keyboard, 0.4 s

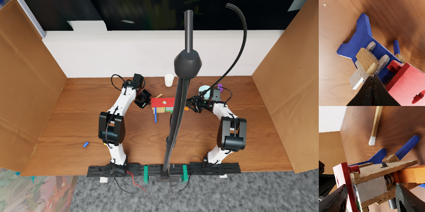R 187 834 565, -80 46 40, 41 89 -21, 47. L -57 821 560, 43 88 21, 63 -46 63, 0. Camera 995, 1 84 55, 100 -1 0

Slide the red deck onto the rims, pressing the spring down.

R> a1 L> d8 f1 k1 q1
